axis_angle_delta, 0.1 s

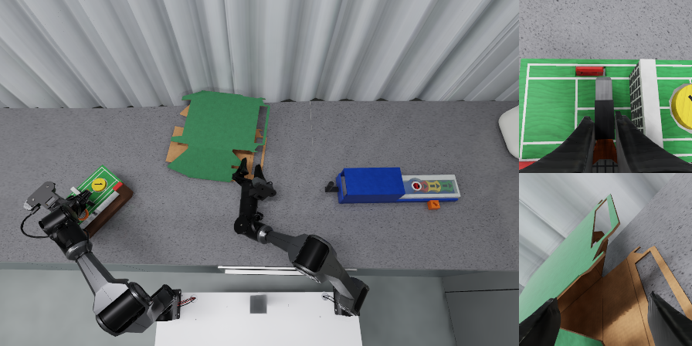R 435 10 71, 99 -5 -12, -12 -70 -70, 61. L 275 551 155, 40 41 -82, 76 -65 4, 14. Camera -1 -4 1056, 38 -1 -92, -3 -100 0

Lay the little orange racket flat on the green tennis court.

right position: 0.1 -0.2 1.2; rotation: 0.54 -0.83 -0.17 1.2; gripper: 6.1
left position: -0.7 0.4 -1.6; rotation: -0.14 0.99 0.02 3.9; gripper: 0.0
